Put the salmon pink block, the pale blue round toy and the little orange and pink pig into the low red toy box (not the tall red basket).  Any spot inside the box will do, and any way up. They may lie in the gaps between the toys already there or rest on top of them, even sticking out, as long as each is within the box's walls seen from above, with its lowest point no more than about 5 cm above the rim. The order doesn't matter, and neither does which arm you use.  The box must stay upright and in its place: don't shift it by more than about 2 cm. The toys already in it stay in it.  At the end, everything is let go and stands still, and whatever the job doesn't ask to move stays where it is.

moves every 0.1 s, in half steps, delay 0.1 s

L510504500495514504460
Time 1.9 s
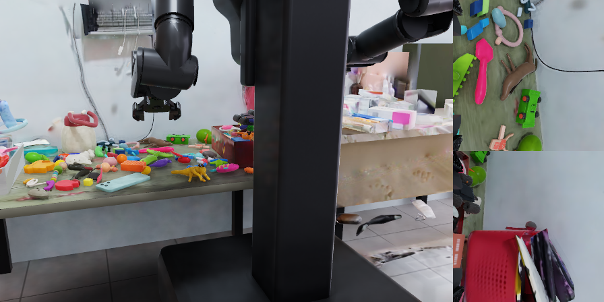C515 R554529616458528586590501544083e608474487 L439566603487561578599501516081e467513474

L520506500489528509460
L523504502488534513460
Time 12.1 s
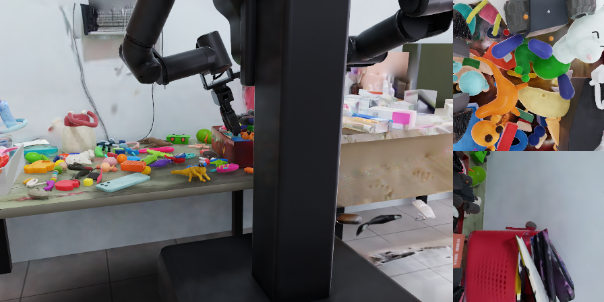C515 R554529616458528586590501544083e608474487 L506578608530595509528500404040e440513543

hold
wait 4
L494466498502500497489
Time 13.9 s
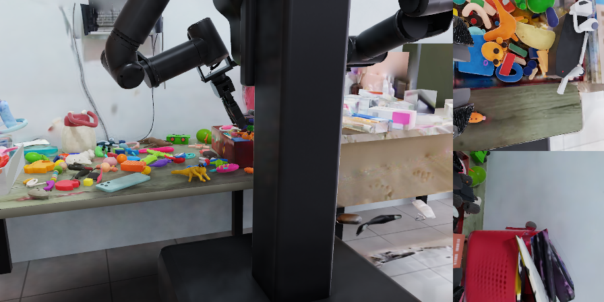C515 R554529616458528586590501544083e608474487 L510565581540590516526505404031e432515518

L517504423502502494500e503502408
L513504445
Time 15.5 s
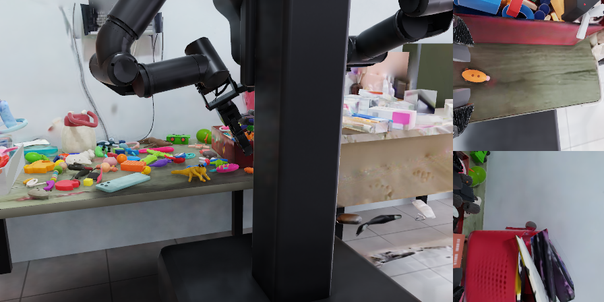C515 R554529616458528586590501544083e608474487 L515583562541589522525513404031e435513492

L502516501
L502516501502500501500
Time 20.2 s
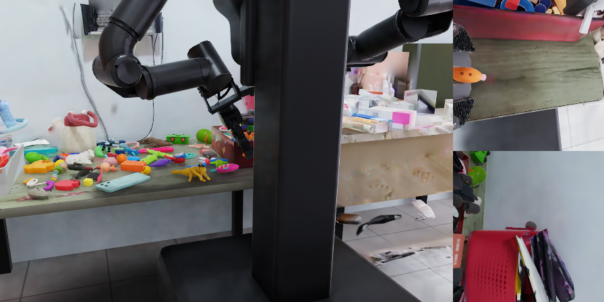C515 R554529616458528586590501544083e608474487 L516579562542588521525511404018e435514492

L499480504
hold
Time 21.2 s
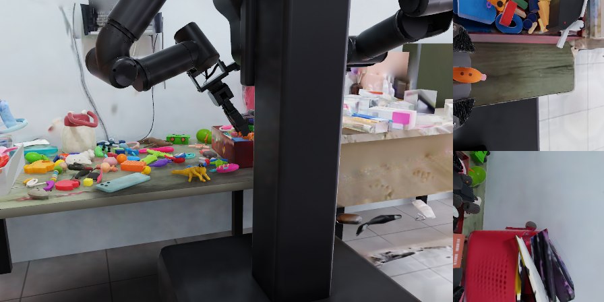C515 R554529616458528586590501544083e608474487 L511568568551586507525492404018e432514503

L491494580503496510490
L491496577503498510490
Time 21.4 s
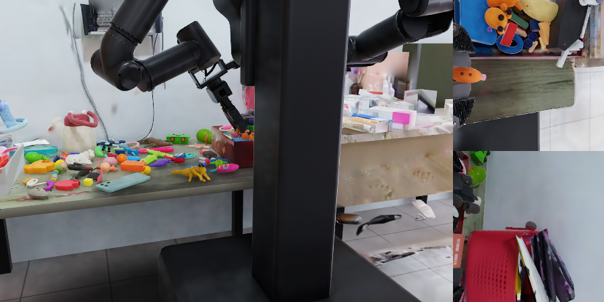C515 R554529616458528586590501544083e608474487 L510567575548587508527493404017e433516510

L492498579504498508490
L489500579502498507490
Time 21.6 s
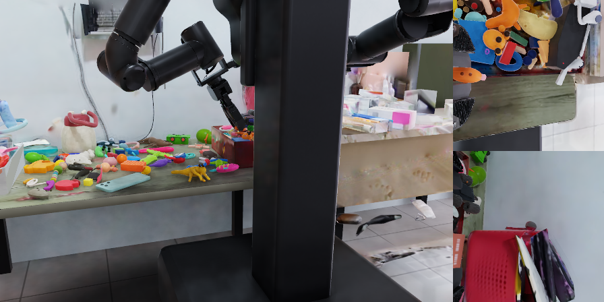C515 R554529616458528586590501544083e608474487 L510567583546589509527495404017e435517517

L493498550
L493498550501498506490
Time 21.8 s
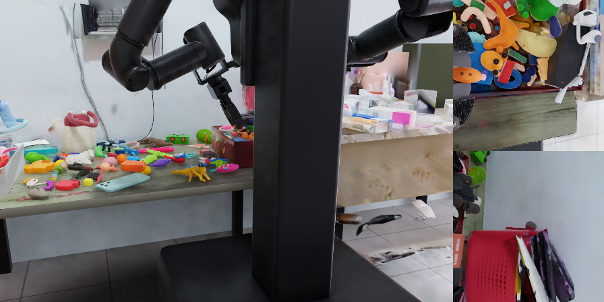C515 R554529616458528586590501544083e608474487 L509567589543590509528496404017e436517524

L495502561500496507490e526504546
L492500579504496508490e531502552
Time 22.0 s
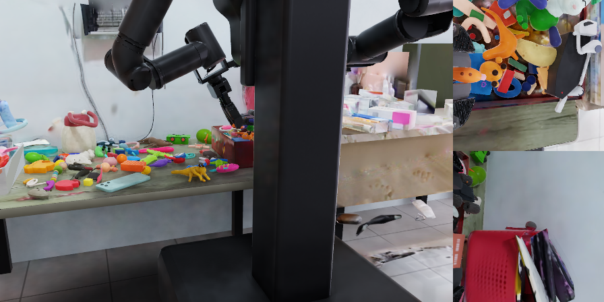C515 R554529616458528586590501544083e608474487 L508568594541591509529496404017e438517527

L496500549
L496510539502498504490
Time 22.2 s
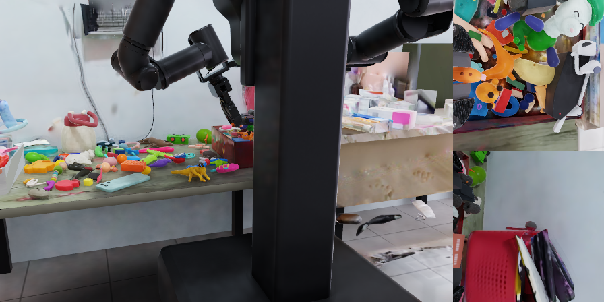C515 R554529616458528586590501544083e608474487 L507568600539591511530498405017e440517531

L499520539499498504490
L498518536
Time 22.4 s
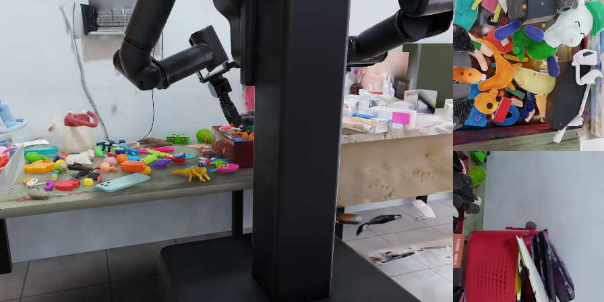C515 R554529616458528586590501544083e608474487 L507570603538592510531498405017e441517533

L500520524503500502490
L502524514
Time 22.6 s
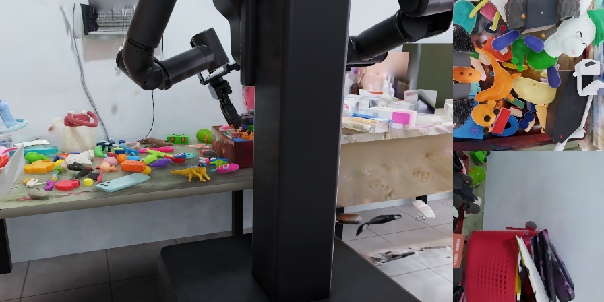C515 R554529616458528586590501544083e608474487 L507573606537592512531500405017e442517534

L505524504499500502490
L505518504
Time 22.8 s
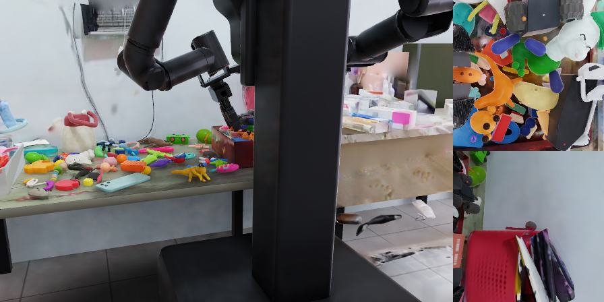C515 R554529616458528586590501544083e608474487 L507575606537592511531499405017e443518534

L504514505
L504514505
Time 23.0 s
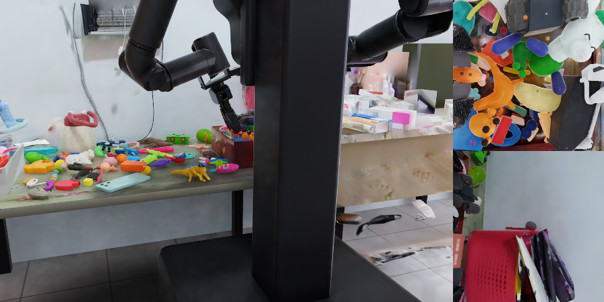C515 R554529616458528586590501544083e608474487 L507576607536593511531499405017e444518534

L502514504502498501490
L502514504
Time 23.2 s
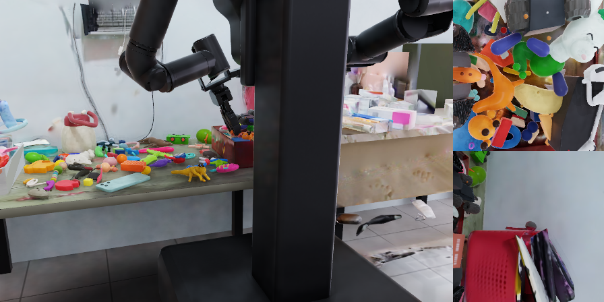C515 R554529616458528586590501544083e608474487 L507578607536593511531500405017e444518534

L503512502
L503506502
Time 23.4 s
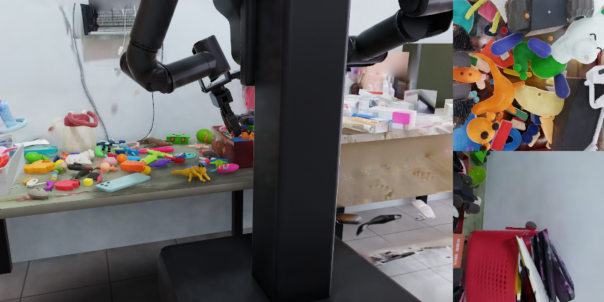C515 R554529616458528586590501544083e608474487 L507579607536593512532500405017e445518533

L503500502
hold
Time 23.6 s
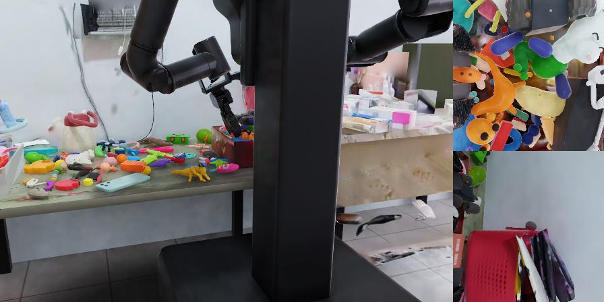C515 R554529616458528586590501544083e608474487 L507579607536593512532500405017e445518533

hold
hold
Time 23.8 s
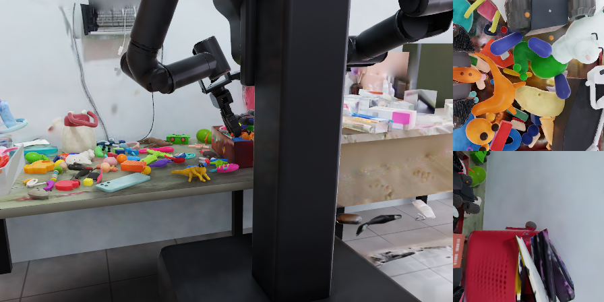C515 R554529616458528586590501544083e608474487 L507579607536593512532500405017e445518533

hold
hold
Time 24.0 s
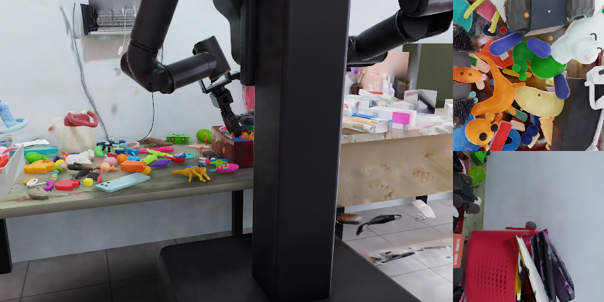C515 R554529616458528586590501544083e608474487 L507579607536593512532500405017e445518533

L500500500500500500514
L500500500500500500511
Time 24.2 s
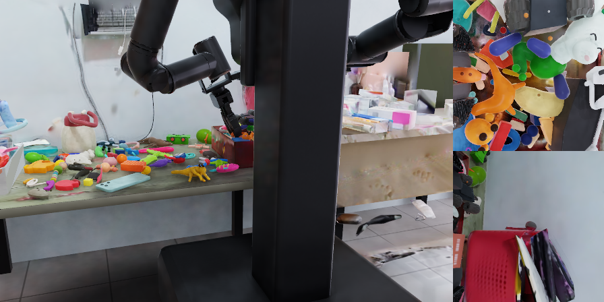C515 R554529616458528586590501544083e608474487 L507579607536593512532500405019e445518533

L500500500500500500508
hold
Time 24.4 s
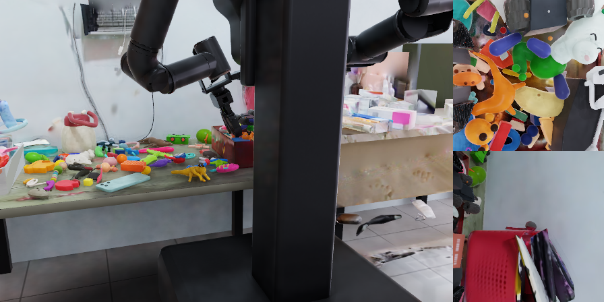C515 R554529616458528586590501544083e608474487 L507579607536593512532500405026e445518533

hold
hold
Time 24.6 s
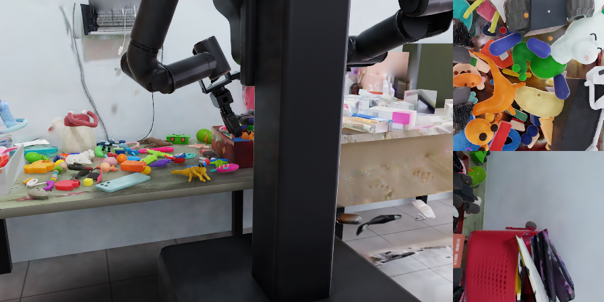C515 R554529616458528586590501544083e608474487 L507579607536593512532500405027e445518533

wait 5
L492470497499508502533
L484438495499516502533
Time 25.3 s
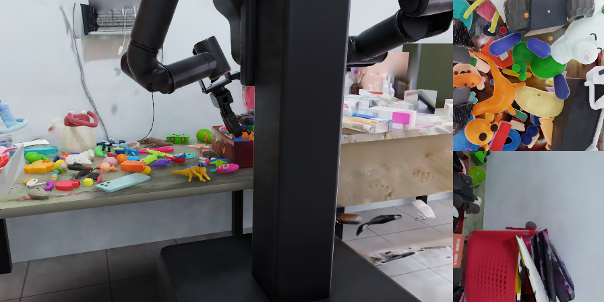C515 R554529616458528586590501544083e608474487 L508577606536593509529498404034e443517534

L469440509503516502525
L462462515503512502510
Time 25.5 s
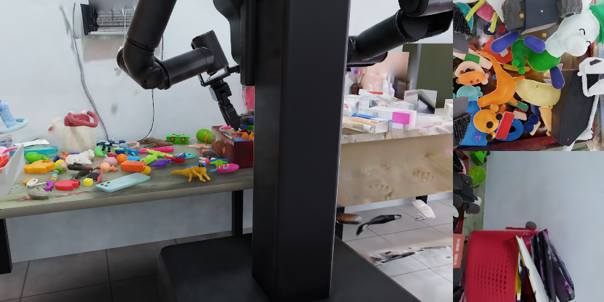C515 R554529616458528586590501544083e608474487 L505571607536593508523500403056e440515536

L454480519500520503500
L447486526500530503500
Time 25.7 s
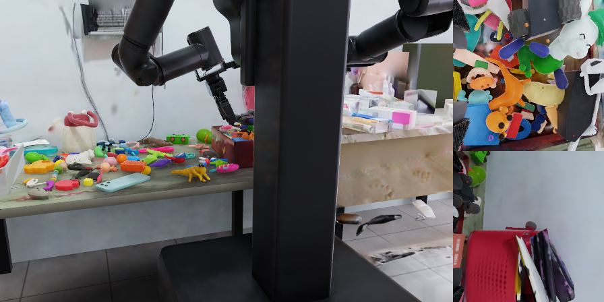C515 R554529616458528586590501544083e608474487 L500568609537593505513500401059e435512538

L431496534500530503500
L427500536500530503500
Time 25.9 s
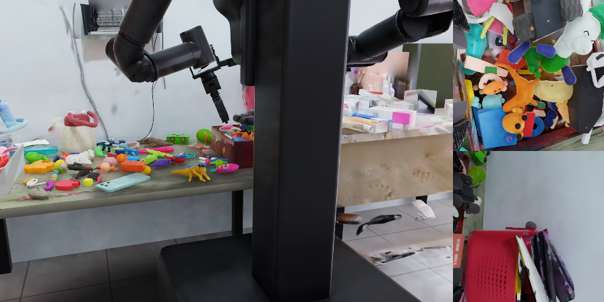C515 R554529616458528586590501544083e608474487 L496568611537593501504500400059e431510540

L447500526500518503500
L451506523500520503500
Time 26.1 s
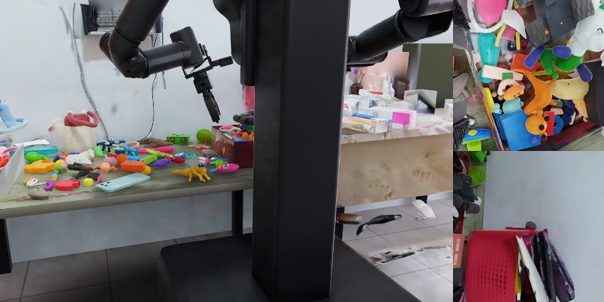C515 R554529616458528586590501544083e608474487 L489568614536593499497500400059e428507541

L450514521499530502500e471464526
L442532525499524504500e476468527
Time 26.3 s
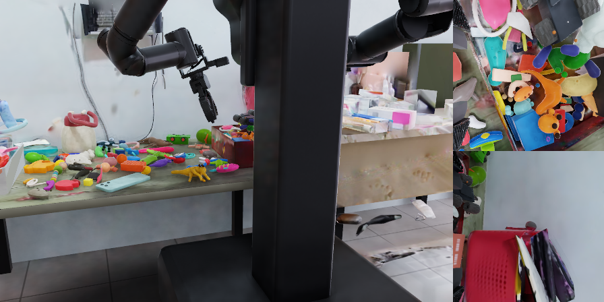C515 R554529616458528586590501544083e608474487 L486570616536593494485500401059e426505543

L454540523500516503500
L473532510499510502500
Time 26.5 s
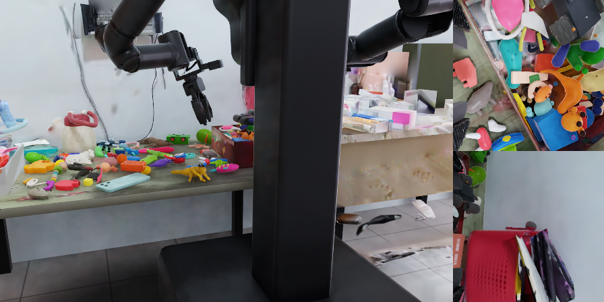C515 R554529616458528586590501544083e608474487 L481574618534594493479500402059e425503545

L486528505499508502500
L495528504500508500500
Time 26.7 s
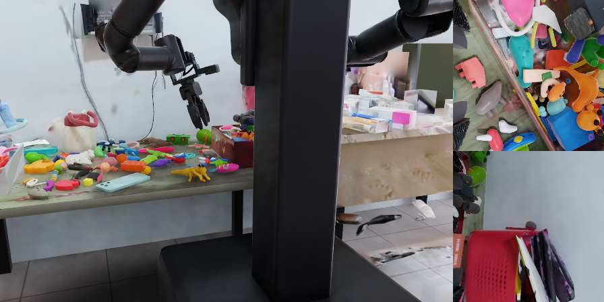C515 R554529616458528586590501544083e608474487 L479576619534594491476500403059e425502546

L493530500500506500500
L493524502
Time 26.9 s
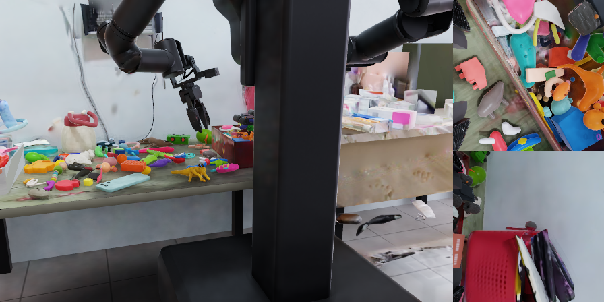C515 R554529616458528586590501544083e608474487 L478580619533594491474500404059e426502547

L496518502500504500500
L496514502
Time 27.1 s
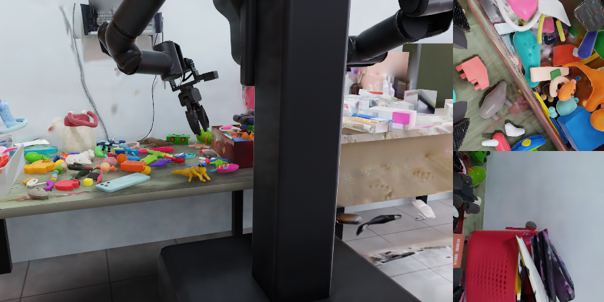C515 R554529616458528586590501544083e608474487 L478582619533594490472500404059e426502547

L496514502499504502500
L497514500
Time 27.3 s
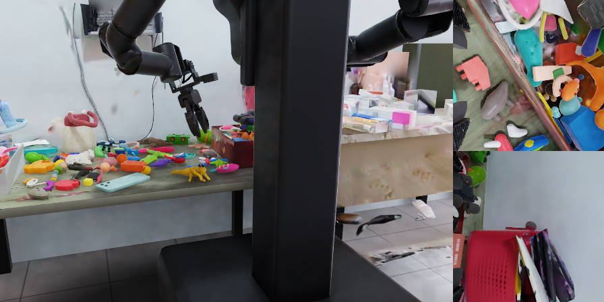C515 R554529616458528586590501544083e608474487 L478583619533594490471499404059e427502548

L499514502502504501500
L496512502
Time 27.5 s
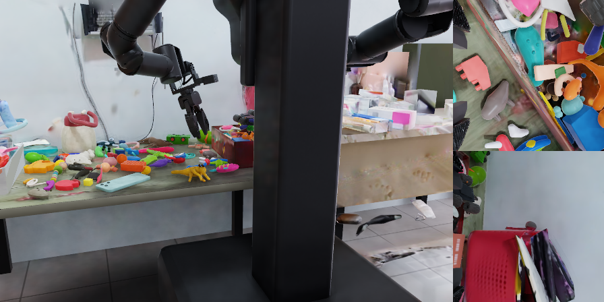C515 R554529616458528586590501544083e608474487 L478585619533594490470500405059e427503548

L497506500
hold
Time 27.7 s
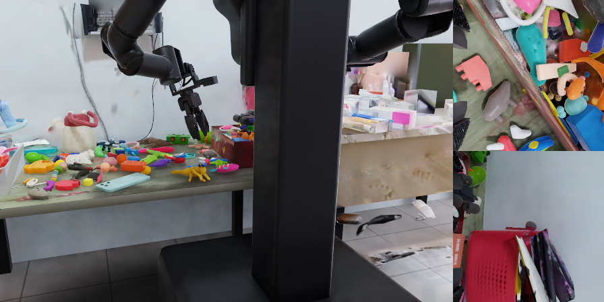C515 R554529616458528586590501544083e608474487 L477585619533594490470500405059e427503549

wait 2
L504524501
L508544499
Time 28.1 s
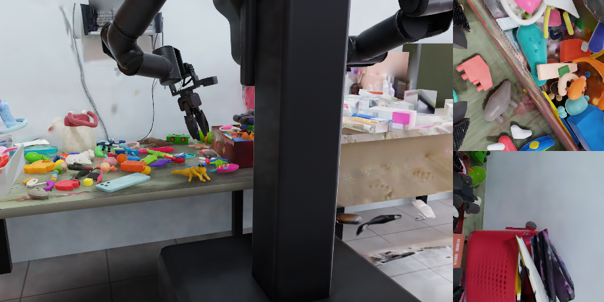C515 R554529616458528586590501544083e608474487 L478587620533594490470501405059e428503549

L510548493
L505528494
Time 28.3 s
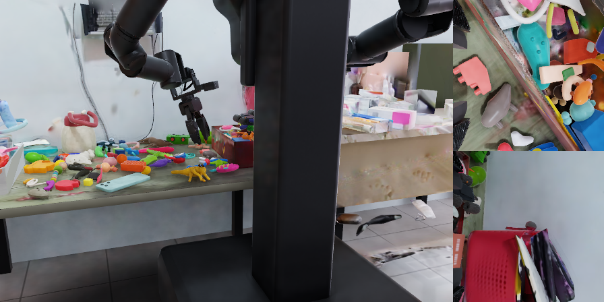C515 R554529616458528586590501544083e608474487 L479592619533594490470500405059e430504549

L504522495
L504524498
